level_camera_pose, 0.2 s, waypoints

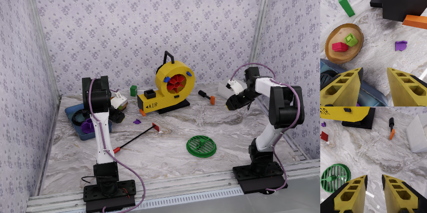R 337 793 1106, -36 79 49, 81 1 59, 28. L -218 888 1152, 28 76 58, 77 18 -61, 48. Camera 941, 0 58 81, 100 0 0
R584698526464579549581501559028 L446722538528576558577518439048

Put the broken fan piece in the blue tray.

R584698526464580549581501559028 L453716535540566564576515437048
